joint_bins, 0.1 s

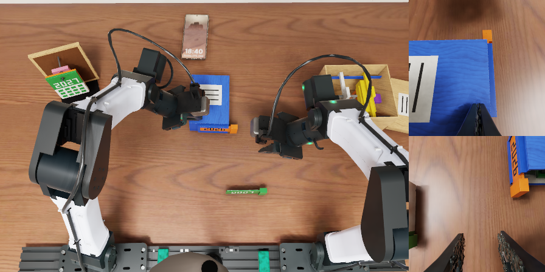R joints 6 92 50 -42 -37 -83, 267 -123 83, 3 59 -81, 100 0 3, 30. L joints -17 113 69 -32 44 72, 344 39 74, -3 -71 -70, -100 5 -2, 0. Camera 3 20 883, 34 0 -94, 0 -100 0

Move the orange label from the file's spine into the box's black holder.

131 136 139 128 129 133 84 128 128 128 128 128 128 0
